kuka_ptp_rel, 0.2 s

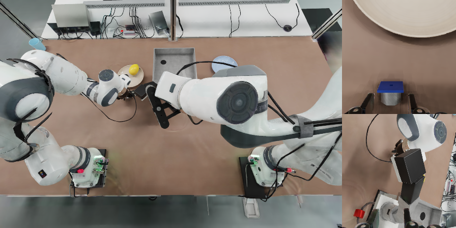R joints -55 17 137 -119 -50 127 -13, 210 49 457, 49 38 -78, 71 35 61, 32. L joints -50 15 20 -151 -1 174 -40, 409 331 25, 15 2 -99, 19 -98 1, 44. Camera -54 20 937, 35 1 -94, -1 -100 -1

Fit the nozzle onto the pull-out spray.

R: GRIP(32.4)
L: PTP_REL {A1 0.07, A2 0.21, A3 -0.16, A4 0.09, A5 -0.23, A6 0.12, A7 0.11}
L: GRIP(44.1)
